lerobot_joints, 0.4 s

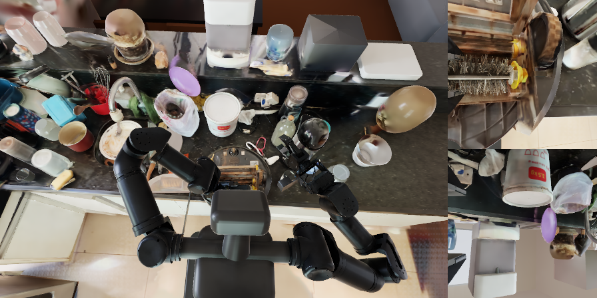R joints 29 -56 -20 -150 30 5 25, 402 -183 320, 81 56 -14, 10 9 99, 65. L joints 74 153 52 -139 92 30 34, 263 -18 78, 26 -48 -83, -96 -6 -27, 33. Camera -9 36 1147, 41 1 -91, 4 -100 1
{"right_j1.pos": 29.2, "right_j2.pos": -55.9, "right_j3.pos": -20.0, "right_j4.pos": -150.5, "right_j5.pos": 30.3, "right_j6.pos": 5.4, "right_j7.pos": 25.4, "right_grip.pos": 61, "left_j1.pos": 73.7, "left_j2.pos": 153.0, "left_j3.pos": 52.0, "left_j4.pos": -139.0, "left_j5.pos": 91.6, "left_j6.pos": 29.5, "left_j7.pos": 33.9, "left_grip.pos": 31}

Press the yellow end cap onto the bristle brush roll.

{"right_j1.pos": 29.2, "right_j2.pos": -55.9, "right_j3.pos": -20.0, "right_j4.pos": -150.5, "right_j5.pos": 30.3, "right_j6.pos": 5.4, "right_j7.pos": 25.4, "right_grip.pos": 62, "left_j1.pos": 74.5, "left_j2.pos": 153.2, "left_j3.pos": 51.6, "left_j4.pos": -138.4, "left_j5.pos": 90.7, "left_j6.pos": 29.3, "left_j7.pos": 34.0, "left_grip.pos": 0}
